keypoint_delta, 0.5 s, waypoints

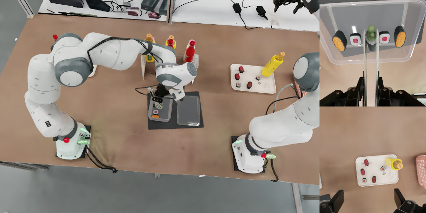R 628 684 825, 6 100 3, 99 -5 -16, 88. L -14 1030 525, -48 87 4, -14 -3 -99, 28. Camera 1181, 2 91 41, 100 -2 0

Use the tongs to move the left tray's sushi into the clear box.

R500500500 L498504498501503490504500520
